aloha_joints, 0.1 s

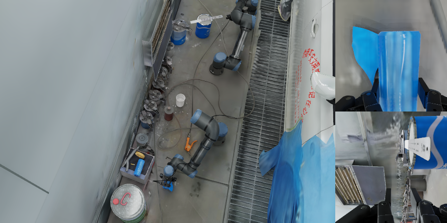R joints -198 -134 -65 -164 143 -93, -78 -885 248, 94 34 2, 2 1 -100, 28. L joints -32 -116 -104 -51 90 -20, 425 809 30, 0 -1 -100, 98 -22 0, 54. Camera 433 1405 2482, 1 -45 -89, -100 -7 2
[-0.562, -2.028, -1.809, -0.882, 1.577, -0.357, 0.61, -3.448, -2.343, -1.126, -2.856, 2.489, -1.616, 0.32]

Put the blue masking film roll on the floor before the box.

[-0.562, -2.028, -1.809, -0.882, 1.576, -0.357, 0.22, -3.448, -2.343, -1.126, -2.856, 2.489, -1.616, 0.32]
